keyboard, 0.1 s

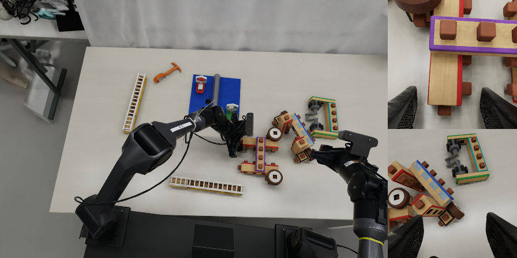R 415 720 242, 18 77 62, 96 0 -28, 62. L 199 916 343, 60 80 -9, -12 -2 -99, 62. Camera 950, 2 92 39, 100 -2 0

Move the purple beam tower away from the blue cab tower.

L> d1 f1
